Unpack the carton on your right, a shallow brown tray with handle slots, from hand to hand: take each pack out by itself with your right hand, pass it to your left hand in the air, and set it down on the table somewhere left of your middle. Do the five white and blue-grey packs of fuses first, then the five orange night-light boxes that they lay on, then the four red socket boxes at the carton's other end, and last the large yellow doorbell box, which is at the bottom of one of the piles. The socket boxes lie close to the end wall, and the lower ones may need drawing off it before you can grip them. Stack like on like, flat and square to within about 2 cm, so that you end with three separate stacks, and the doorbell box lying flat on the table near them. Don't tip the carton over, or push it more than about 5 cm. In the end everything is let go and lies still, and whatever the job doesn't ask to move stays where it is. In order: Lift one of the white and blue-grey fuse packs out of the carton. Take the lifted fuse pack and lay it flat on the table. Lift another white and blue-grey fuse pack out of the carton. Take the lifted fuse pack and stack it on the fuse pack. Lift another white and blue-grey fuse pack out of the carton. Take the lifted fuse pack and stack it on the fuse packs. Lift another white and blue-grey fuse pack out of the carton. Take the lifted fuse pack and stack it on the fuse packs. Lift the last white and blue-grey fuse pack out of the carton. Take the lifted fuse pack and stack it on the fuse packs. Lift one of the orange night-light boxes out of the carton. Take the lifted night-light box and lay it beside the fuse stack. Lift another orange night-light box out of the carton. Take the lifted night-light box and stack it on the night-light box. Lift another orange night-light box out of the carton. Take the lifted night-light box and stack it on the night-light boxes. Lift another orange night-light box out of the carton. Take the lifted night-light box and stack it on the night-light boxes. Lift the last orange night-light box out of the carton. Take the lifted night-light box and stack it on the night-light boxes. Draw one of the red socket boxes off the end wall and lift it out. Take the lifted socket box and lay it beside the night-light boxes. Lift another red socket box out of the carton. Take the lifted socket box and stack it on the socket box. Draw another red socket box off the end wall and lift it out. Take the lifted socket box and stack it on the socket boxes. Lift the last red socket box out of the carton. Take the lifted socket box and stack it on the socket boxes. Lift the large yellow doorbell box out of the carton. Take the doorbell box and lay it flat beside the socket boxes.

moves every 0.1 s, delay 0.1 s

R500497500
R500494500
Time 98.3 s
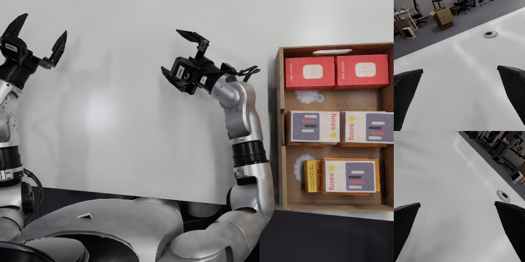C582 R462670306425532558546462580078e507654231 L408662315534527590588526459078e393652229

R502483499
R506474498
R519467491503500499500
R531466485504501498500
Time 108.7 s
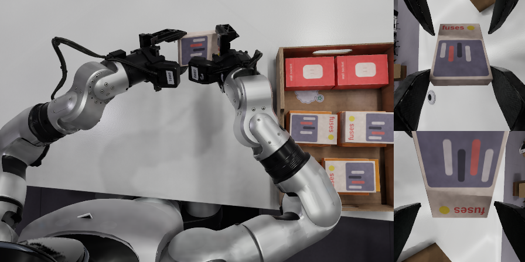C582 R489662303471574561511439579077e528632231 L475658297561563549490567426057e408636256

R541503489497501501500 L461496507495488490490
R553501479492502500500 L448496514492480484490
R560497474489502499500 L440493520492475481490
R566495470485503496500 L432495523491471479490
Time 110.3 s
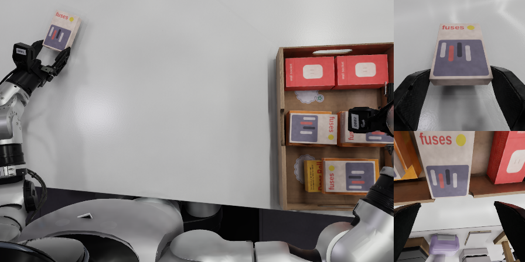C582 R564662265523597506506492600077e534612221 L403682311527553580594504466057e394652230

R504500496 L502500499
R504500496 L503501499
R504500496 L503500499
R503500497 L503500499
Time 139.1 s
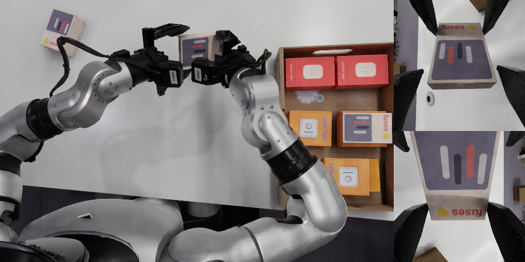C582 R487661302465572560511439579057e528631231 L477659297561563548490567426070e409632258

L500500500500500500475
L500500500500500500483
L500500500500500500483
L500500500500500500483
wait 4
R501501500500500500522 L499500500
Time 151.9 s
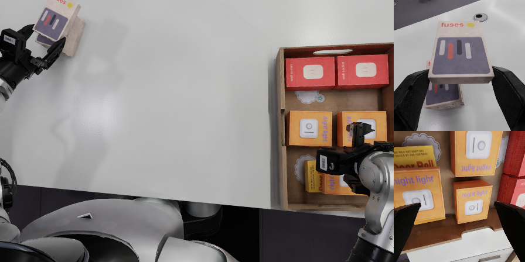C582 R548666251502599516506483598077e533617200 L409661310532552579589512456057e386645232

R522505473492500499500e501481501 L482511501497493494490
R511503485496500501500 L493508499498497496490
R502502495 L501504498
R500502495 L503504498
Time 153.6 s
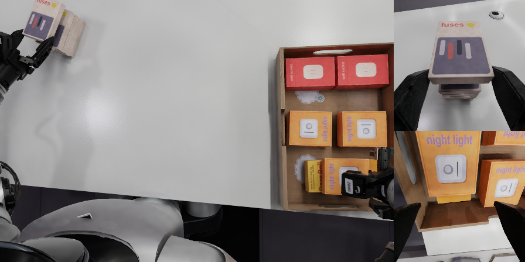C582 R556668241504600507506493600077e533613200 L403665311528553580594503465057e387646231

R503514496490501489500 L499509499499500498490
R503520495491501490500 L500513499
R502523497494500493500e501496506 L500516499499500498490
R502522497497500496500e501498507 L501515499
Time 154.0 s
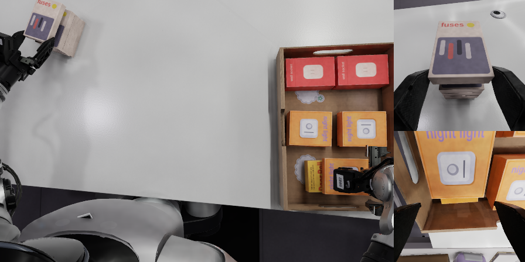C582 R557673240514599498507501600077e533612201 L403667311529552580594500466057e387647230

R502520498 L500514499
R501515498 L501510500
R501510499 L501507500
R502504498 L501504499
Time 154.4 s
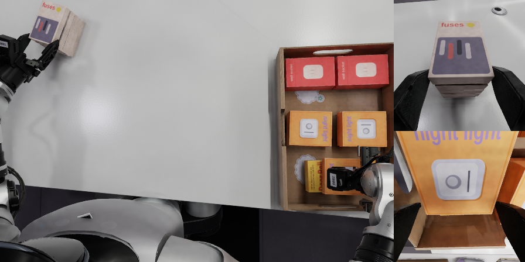C582 R557679240516599496506503600077e533612203 L403671311529552580594499466057e388648230

R502502499 L501503499
L501503499
L501503499
L501503498
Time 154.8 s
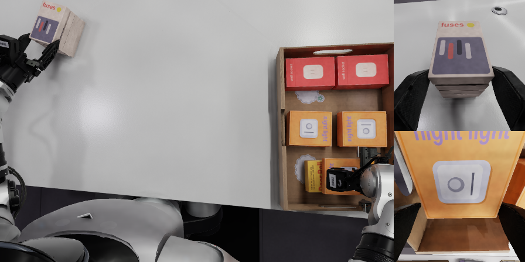C582 R557680239516599496506503600077e533612203 L403671311529552580594500466057e388648230

L501503498
L501502499
L501502499
L501502499
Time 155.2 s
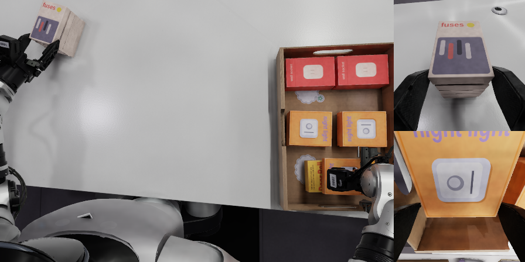C582 R558680239516599496506503600077e533612203 L402671311529552580594500466057e388648230

L501502499
L501502499
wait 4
R500500500500500500473 L500501499500500500521
R500500500500500500473 L501501499500500500521
R500500499499500500484 L499498501501500500516
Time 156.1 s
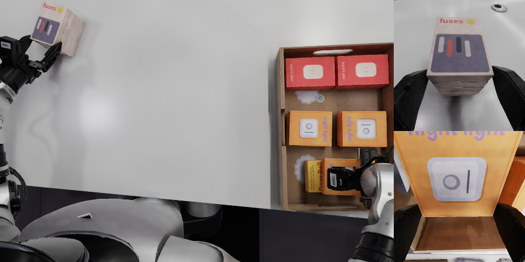C582 R558680240517599497506502600066e533612203 L403673310530554579594499466067e389648230

R500500499499500500486 L498493504
R500500499499500500487 L497494504
R500500499500500500487 L497495503
L498497502
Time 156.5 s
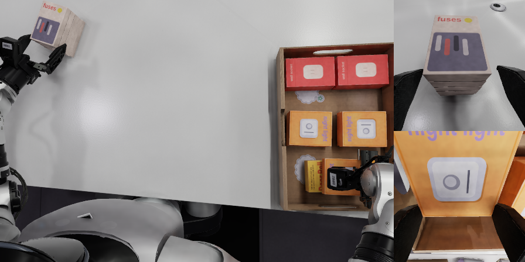C582 R558680240517599497506502600064e533612203 L403672310530553579594499465076e389648230

R500495500 L498493501
R499490501 L499489501
R497475505503500501490 L504474499501501502500
R494463509506499502490 L510462498501504502500
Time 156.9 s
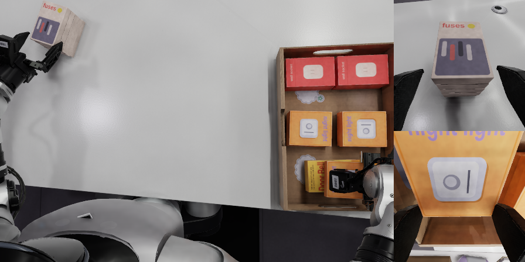C582 R558678238518598494507505600064e533612202 L402670311529553580594501466076e388647230

R482459526518499505490 L526455494504510506500
R472462540529498507490 L538456491505515510500
R457472557540496511490 L553471487507522515500
R448480566545496513490 L561484485508526518500
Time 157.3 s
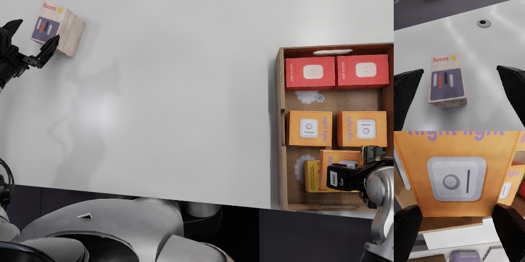C582 R552667246511598514507485599063e532613197 L411655309534550579588512455076e386644233

R440484573548494514490 L565497483508528520500
R437488571546494514490 L566500484510528520500
R436491565538493512490 L565503484510528521500
R437495558529493511490 L565504483510528521500
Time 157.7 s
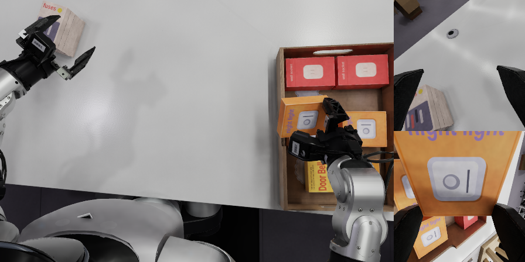C582 R532661273494576565509435576063e530623195 L431652304548551571564535432076e386640238

R436501548515493509490 L565505482510528521500
R437506541505494509490 L565507481509528520500
R437509535494495506490 L562507481509528520500
R439510532488496504490 L559506483509527520500
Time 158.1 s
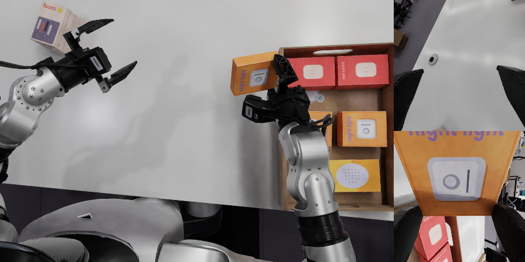C582 R510658293481560578512423562063e530631208 L453652298559555560526557422076e391635247

R446514524483498501490 L548508487508521518500
R454517519481499500490 L539508489506517515500
R471514512485500498490 L523508496504509510500
R483509507490501498490 L512505501502504505500
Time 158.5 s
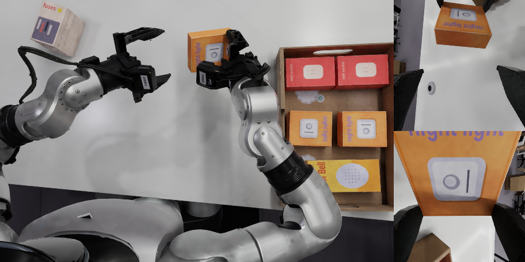C582 R492661302477571566512435575063e527635228 L469653293562562549493566425076e400630256

R493504502496501498490 L509507506
R495497503 L512508509
R497494503503499500490 L515510513
R496492504504498500490 L515510515
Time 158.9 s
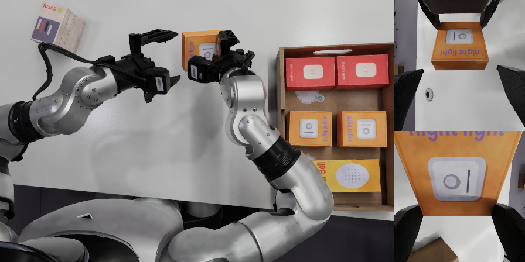C582 R490665302479578560513442580063e525635234 L473657294561564546489565425076e404630258

R496491504504498500490 L511507512
R496492504504499500490 L507503510
R497492504503499500490 L503499507
R497494503 L503498504
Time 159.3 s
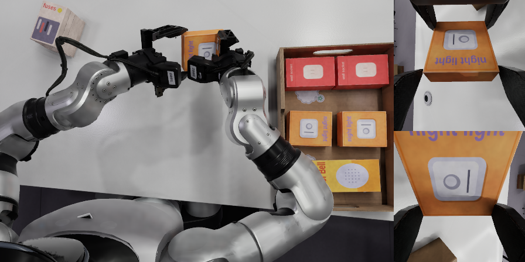C582 R489664303479577560512441580063e525635234 L476660297561564547489565425076e408631258

R498496502 L502497503
L502496503
L502496502
L502496502
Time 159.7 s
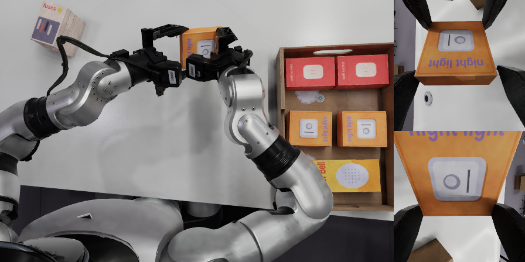C582 R489663304478576561511439579063e525635234 L476660297561564547489566425076e408631258

L502497502
L500498502
L500498502
hold
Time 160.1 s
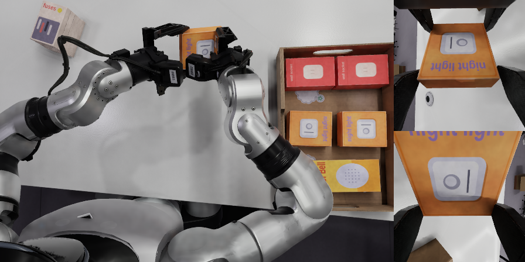C582 R489663304478576561511439579063e525635234 L476660297561563548490566426076e408631258

hold
hold
hold
L500501500500500500473
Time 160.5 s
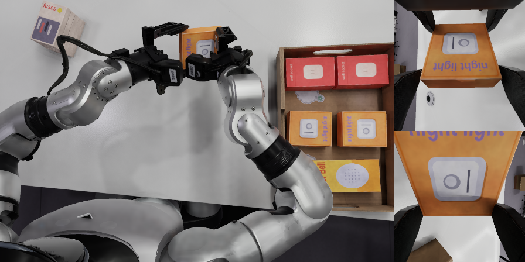C582 R489663304478576561511439579064e525635234 L476659298561563548490567426076e408631258

L500501500500500500473
L500501500500501500483
L500501500500500500485
L500500499500500500486
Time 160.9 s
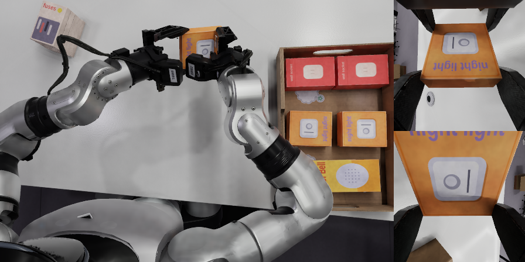C582 R489663304478576562511439579064e525635234 L476659298561563548490567426065e408631258

L499501499500500501486
hold
hold
hold
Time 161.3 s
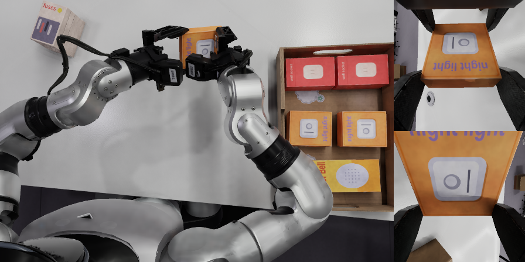C582 R489663304478576562511439579064e525635234 L476659298561563548490567426064e408631258

hold
R501501500500500500515
R501501500500500500515 L499500499
R509503500500500500511 L492498499499499499490
R517505499498501500500 L486494500499498497490
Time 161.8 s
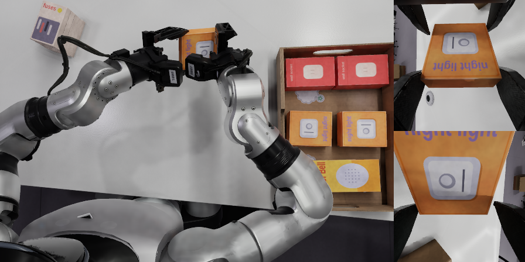C582 R489663304478575562511439578076e525634234 L476660298560564548489566426064e407631258

R531505493494501498500 L473494501495494492490
R539503487491501496500 L464495501491490488490
R553500477487501494500 L450496505486483482490
R559498471483501494500 L443496506484479477490
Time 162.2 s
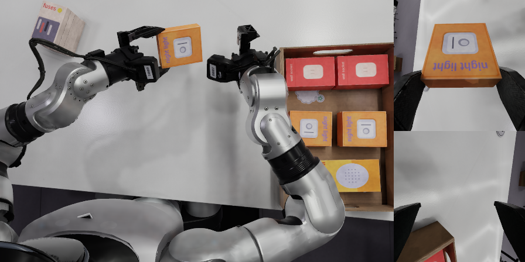C582 R501664301483581557509444582077e529630229 L464660298560563550502561421064e399634253

R565497467481501493500 L438505505483476474490
R566497467481502493500 L436514503483476473490
R568499464481502491500 L436523499484476473490
R569500461481502491500 L434531498484475473490
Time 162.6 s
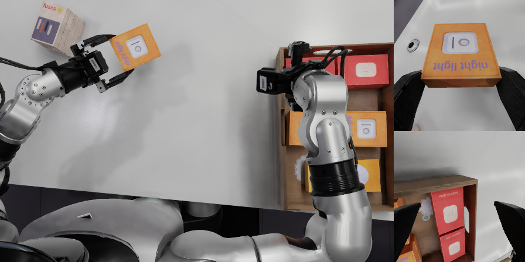C582 R524664289493592537506463593077e533621223 L443667297560559553539536416064e388641239

R570503458480502489500 L441532497486477476490
R571505456480502488500 L450529496489481480490
R568510456482502488500 L467518498494487486490
R566513456483502489500 L481512499496493491490
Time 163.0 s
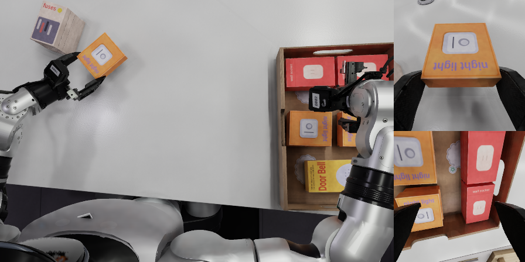C582 R547664276505598518504482598077e533616223 L424678295559555560567509426064e384645227

R550517464487502492500 L493504500499497495490
R535522470489501495500 L498503499499498497490
R520518477493501497500 L501499499500499497490
R510512485495501499500 L501500498
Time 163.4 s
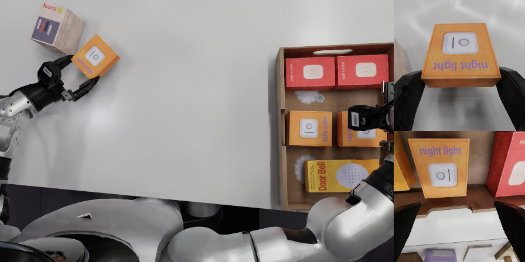C582 R563669266514599507504493600077e532617228 L421680296558553561570505429063e384646225

R505506490497501499500 L501500498
R504503493497501499500 L501501498
R502502494
R503502494
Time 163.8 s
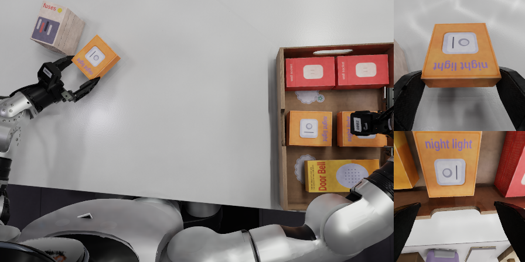C582 R564671265514599505504494600077e532618229 L421680295559553561570504429063e384646225

R502502494
R502501495
R501500497
hold
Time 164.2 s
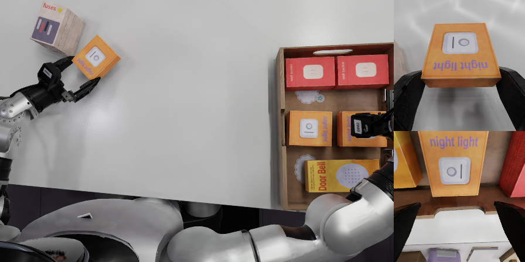C582 R565671263515599503504496600077e532618228 L422680295559552561570503429063e385646225

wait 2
R502502499499501499500
R502503499498501498500 L500501499
R505509499496501495500 L500505499500499500490
R505514500494500493500 L499508500500498500490
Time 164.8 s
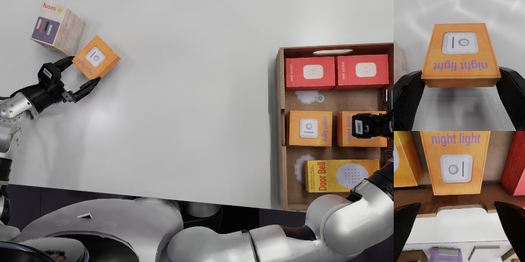C582 R566672263516599502505497600077e532618229 L422681295559552561570503429063e385646225

R505520499494500493500 L499512500
R504522500496500495500 L499515500
R503521500498500497500 L499515499
R501520499 L499514499
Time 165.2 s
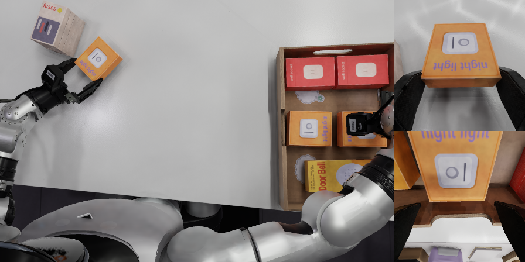C582 R567678263522597497505502600077e531620230 L422684295559551563572502431063e386648224

R502512498 L500509500
R500508500 L501507499
R500504500 L501502500
R499503501
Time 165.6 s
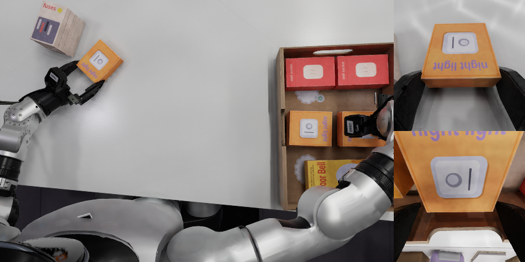C582 R568682262523597496506503600077e530622232 L421687295558552563573502431063e387649224

R499502501
R499501501
R499501501
R498501501
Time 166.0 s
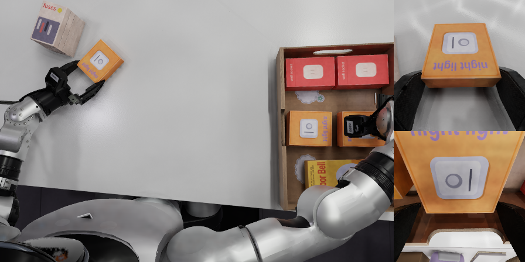C582 R568682262523597496506503600077e530622232 L421687295558552563572502431063e387649225

hold
hold
hold
hold
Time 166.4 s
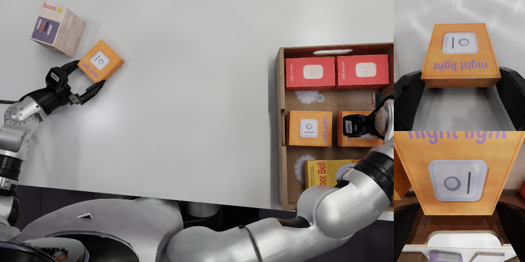C582 R567683262524597496505503600077e530622232 L421687295558552562572503431063e387649225

hold
R501500500500500500473 L500500500500499500515
R500500499499500500473 L500500500500499500515
R500501499499500500484 L500500500500499500511
R500501500500500500487
